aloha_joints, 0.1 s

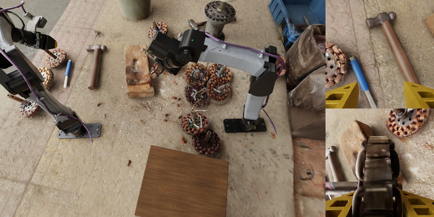R joints 73 107 111 -69 29 100, 203 -12 250, 57 22 -79, -40 -76 -51, 34. L joints 31 98 94 -73 36 47, 351 499 217, 47 -40 -79, -40 -89 22, 44. Camera -283 12 844, 42 -2 -91, -4 -100 0
[0.542, 1.705, 1.638, -1.270, 0.630, 0.813, 0.47, 1.273, 1.863, 1.942, -1.200, 0.503, 1.752, 0.36]

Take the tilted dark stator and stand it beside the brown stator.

[0.391, 1.506, 1.452, -1.304, 0.743, 0.588, 0.48, 1.273, 1.833, 1.935, -1.161, 0.529, 1.750, 0.00]
